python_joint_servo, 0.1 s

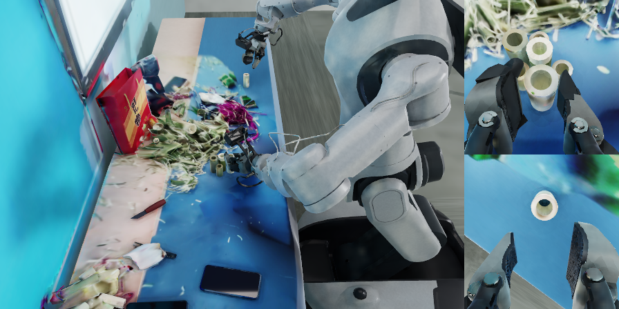R joints -149 -10 136 -74 -37 -56 22, 300 -600 102, 32 27 -91, 64 -77 0, 42. L joints 13 -57 35 -102 10 28 21, 388 -12 85, 58 -69 -43, -77 -64 0, 25. Camera 388 916 942, 0 -74 -67, -100 1 -1
right.servo_j([-2.595, -0.179, 2.376, -1.284, -0.645, -0.978, 0.384])
right.gripper.move(0.042)
left.servo_j([0.224, -0.994, 0.613, -1.783, 0.174, 0.490, 0.371])
left.gripper.move(0.025)

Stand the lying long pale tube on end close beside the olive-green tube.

right.gripper.move(0.043)
left.servo_j([0.243, -1.023, 0.603, -1.737, 0.169, 0.478, 0.375])
left.gripper.move(0.015)
